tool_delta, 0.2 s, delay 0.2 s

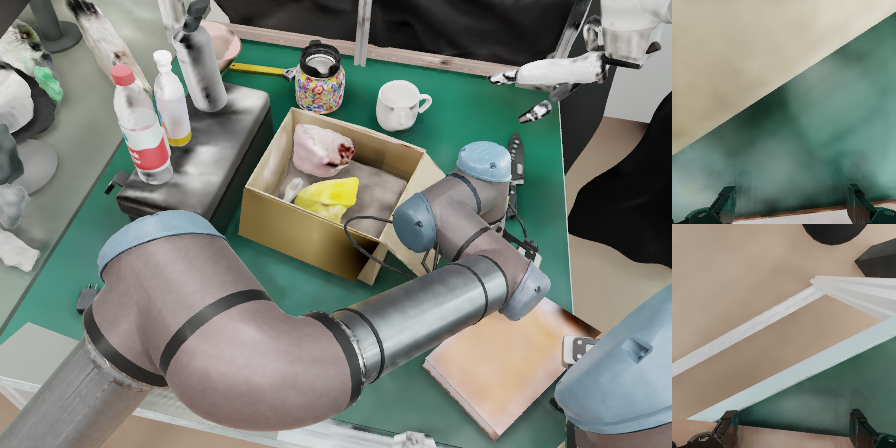R 406 874 367, -25 95 21, -66 -1 -76, 88. L 275 876 516, 13 97 -21, 83 0 55, 87. Camera 888, 3 78 62, 100 -3 0

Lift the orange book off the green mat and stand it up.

R493513501505499513500 L497511500503499515501
